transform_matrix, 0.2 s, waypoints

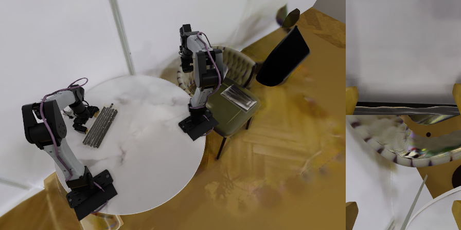R 284 -446 140, 33 -21 -92, -82 43 -39, 94. L 311 176 14, -4 2 -100, 63 -78 -4, 94. Camera -321 77 877, 41 -30 -86, -58 -81 0
right matrix: -0.473 -0.818 0.328 0.284 -0.881 0.426 -0.208 -0.446 0.030 -0.387 -0.921 0.140; gripper: 0.094
left matrix: 0.775 0.630 -0.039 0.311 0.631 -0.775 0.018 0.176 -0.019 -0.039 -0.999 0.014; gripper: 0.094

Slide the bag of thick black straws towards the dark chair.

right matrix: -0.413 -0.853 0.320 0.288 -0.911 0.383 -0.152 -0.417 0.007 -0.355 -0.935 0.138
left matrix: 0.738 0.674 -0.008 0.295 0.674 -0.738 0.003 0.164 -0.004 -0.007 -1.000 0.026
